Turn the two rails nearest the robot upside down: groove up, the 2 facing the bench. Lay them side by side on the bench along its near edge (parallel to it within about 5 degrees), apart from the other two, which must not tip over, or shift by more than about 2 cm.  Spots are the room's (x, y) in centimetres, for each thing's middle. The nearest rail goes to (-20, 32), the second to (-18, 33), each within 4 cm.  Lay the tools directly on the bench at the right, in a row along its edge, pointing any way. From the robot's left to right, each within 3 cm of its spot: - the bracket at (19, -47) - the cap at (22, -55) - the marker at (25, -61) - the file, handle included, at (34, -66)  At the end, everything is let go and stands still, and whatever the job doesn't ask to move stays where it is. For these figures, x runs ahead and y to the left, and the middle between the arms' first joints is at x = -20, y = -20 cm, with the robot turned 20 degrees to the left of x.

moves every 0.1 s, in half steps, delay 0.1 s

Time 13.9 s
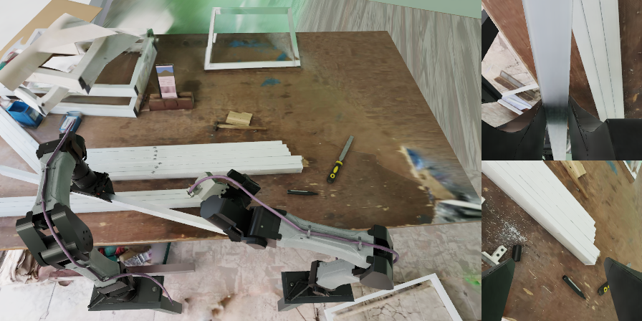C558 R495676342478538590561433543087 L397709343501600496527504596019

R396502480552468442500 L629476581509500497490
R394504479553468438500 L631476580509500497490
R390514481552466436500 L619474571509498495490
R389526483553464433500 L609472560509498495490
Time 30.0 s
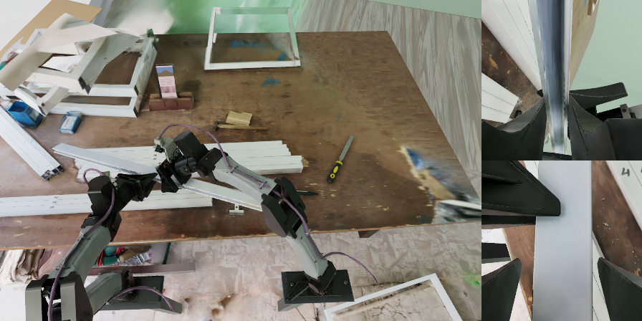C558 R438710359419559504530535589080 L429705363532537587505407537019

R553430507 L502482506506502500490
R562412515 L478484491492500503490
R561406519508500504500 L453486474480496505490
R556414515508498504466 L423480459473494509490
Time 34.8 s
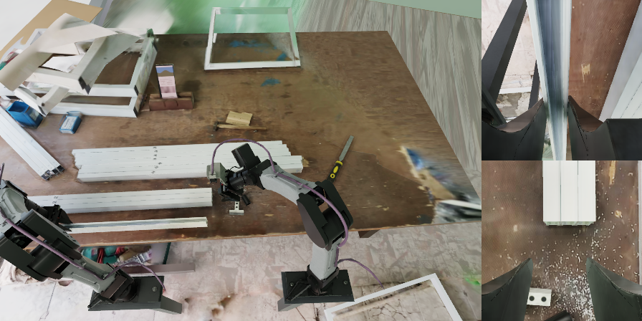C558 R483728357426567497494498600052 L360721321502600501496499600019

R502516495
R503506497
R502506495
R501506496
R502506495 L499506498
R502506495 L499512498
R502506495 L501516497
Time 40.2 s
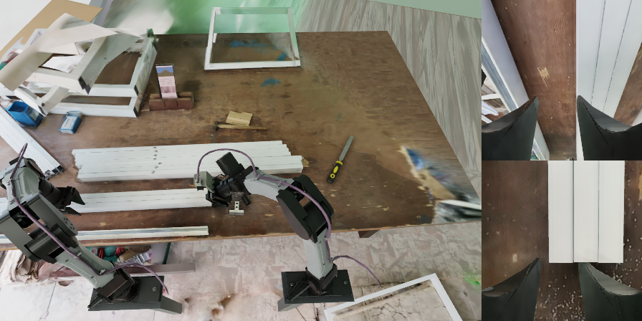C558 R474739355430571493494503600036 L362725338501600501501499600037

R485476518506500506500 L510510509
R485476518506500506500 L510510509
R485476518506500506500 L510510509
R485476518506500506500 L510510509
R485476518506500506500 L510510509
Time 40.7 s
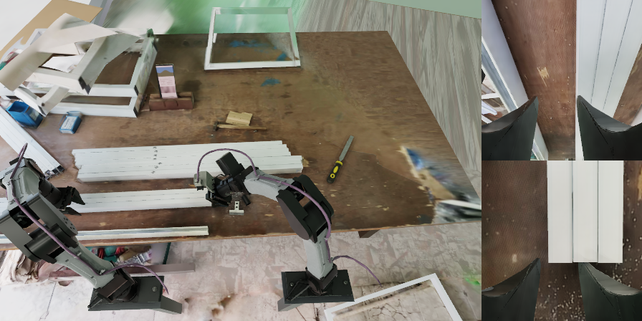C558 R474739355430571493494503600036 L362725338501600501500499600037

R485476518506500506500 L509508508
R486478515506500504500 L508506506
R489482510 L503502503
R495490504
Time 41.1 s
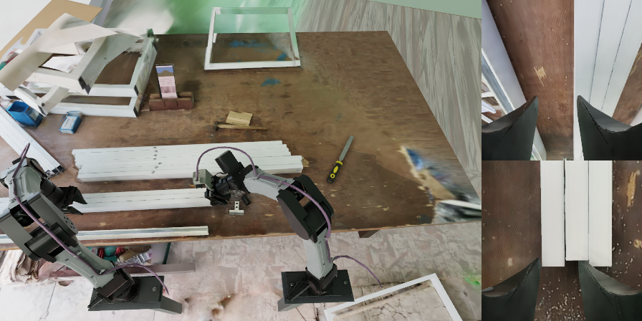C558 R472737356429570495494501600036 L363726339502600500500500600037

R497494503
R496494501
R496494501
R498496501
R498496501
R498496501
R498496501
R498496501
R498496501
R498496501
hold
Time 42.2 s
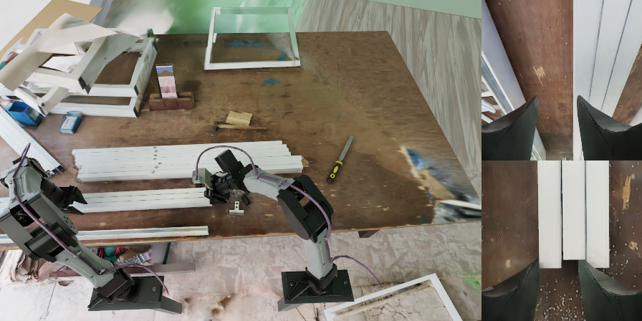C558 R472736357429570496494500600036 L363726339502600500500500600037

hold
hold
hold
R499500498500500500463
R499500498500500500463
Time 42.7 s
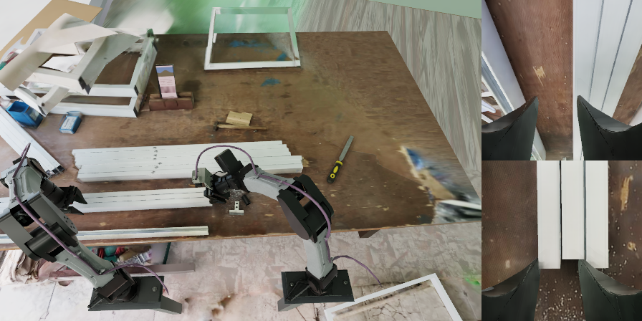C558 R471735357428570496494500600027 L363726339502600500500500600037

R508500491500502500482
R514500480500504500481
R522502465500506500481
R532502451497508499490
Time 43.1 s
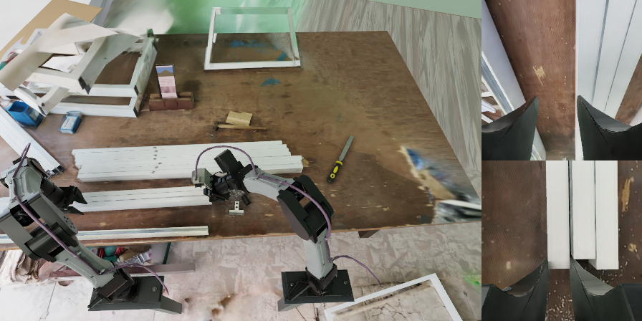C558 R471735357428569497494499600019 L363726340502600500500500600037

R539502440495508498490
R541500442495508498490
R541500446497508497490
R538500451497508497490
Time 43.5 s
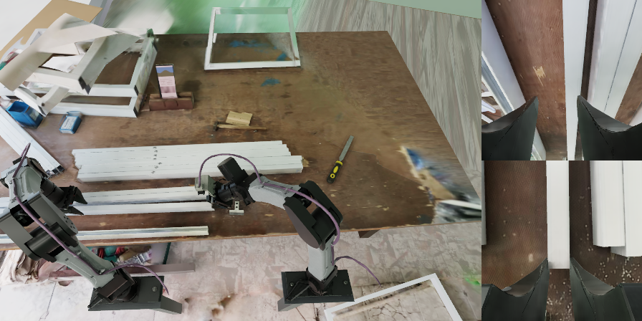C558 R475736350428569498496499600019 L363726340502600500500500600037

R529500467499508498490
R523500480499506498490
R519500487499506498518
R520498489499506498518
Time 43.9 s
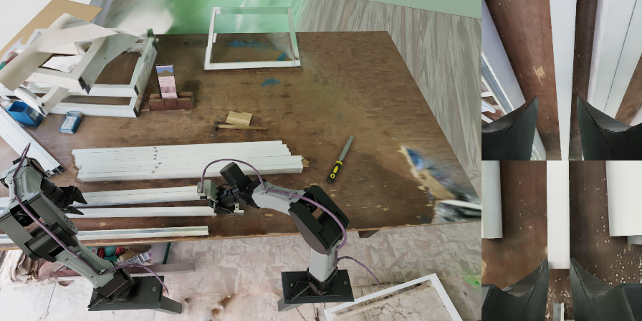C558 R476736346428569499498500600020 L363726340502600500500500600037

R520500489499506498515
R518496490
R516494490
R516494490
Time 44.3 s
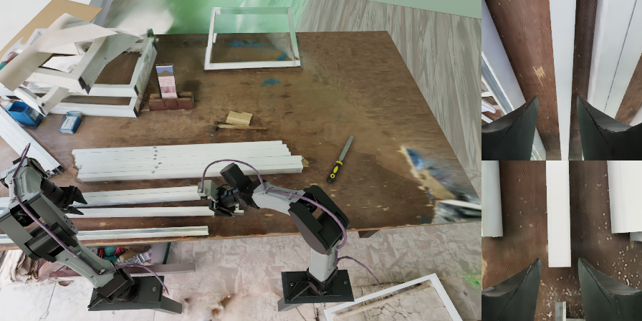C558 R477736346428570499499501600036 L363726340502600500500500600037

R525490492
R535484492
R558466495
R574452494
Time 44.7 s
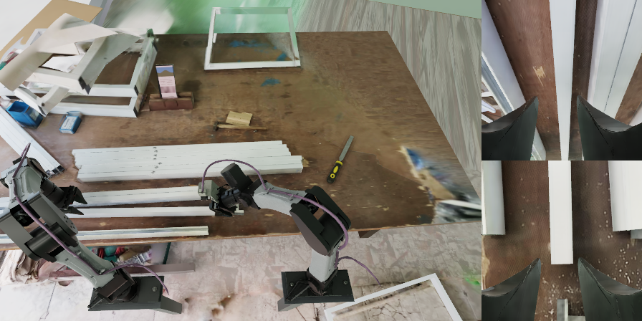C558 R478735345429570499499501600036 L363726340502600500500500600037

R577414501
R566384501506498504500
R549356507509496508500
R534334518515496514500
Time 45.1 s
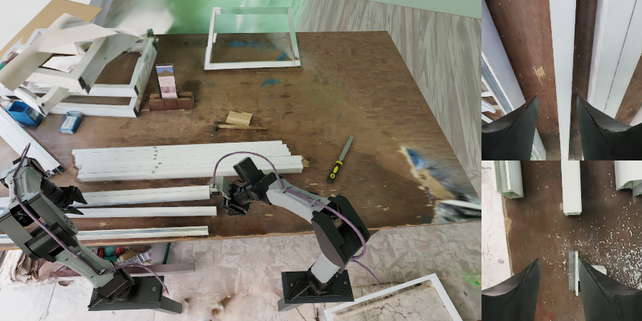C558 R490724343432574496502507600036 L363726340502600500500500600037

R529344518515496514500
R528364514513496513500
R520414510510496509500
R513454508509498508500
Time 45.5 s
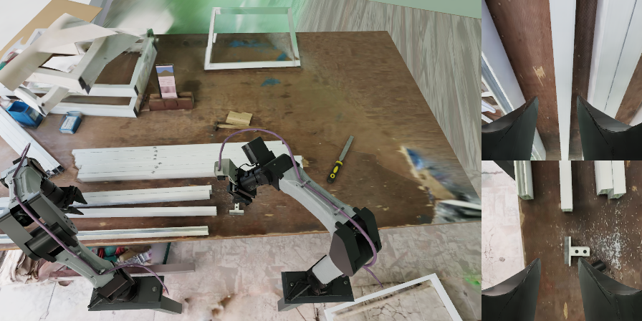C558 R494702345430572498501504600036 L363726340502600500500500600037

R511478501508498506500
R511484501506498504500
R511484501506498504500
R511484501506500504500
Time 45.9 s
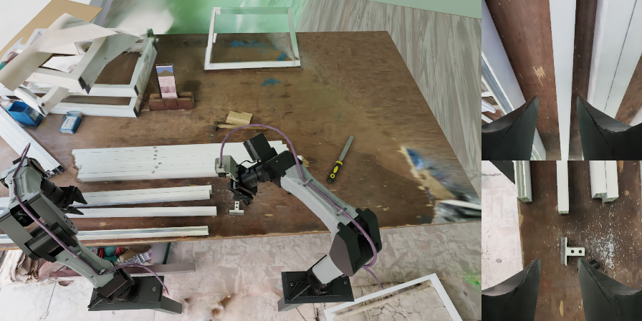C558 R494700345430571498500502600036 L363726340502600500500500600037

R511484501506500504500
R510484499504500505500
R511484501504500505500
R511484501504500505500
R511484501504500505500
R511484501506500504500
R511484501506500504500
R510486499
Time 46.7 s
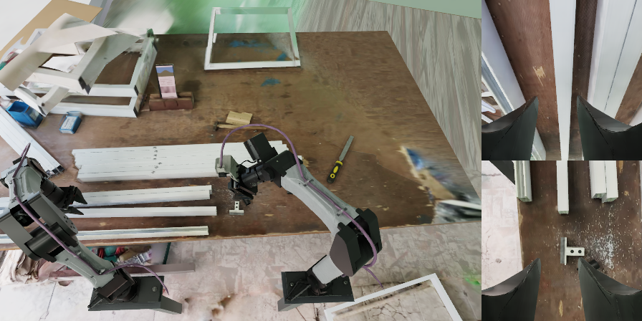C558 R494700345429571498500502600036 L363726340502600500500500600037

R508488499
R508488499
R508488499
R508488499
R508488499
R508488499
R508492497
